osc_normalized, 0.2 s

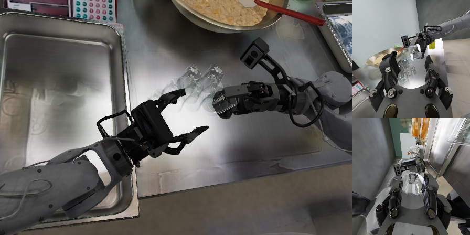R 390 -55 242, -1 100 -5, 4 -5 -100, 51. L 358 13 249, 45 -86 25, -85 -50 -18, 67. Camera 151 196 704, 37 -29 -88, -11 -96 26

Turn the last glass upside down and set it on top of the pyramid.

[-0.007, 0.036, 0.012, 0.021, 0.008, 0.004, 0.26, -0.015, -0.006, 0.008, -0.026, -0.013, -0.002, -0.13]
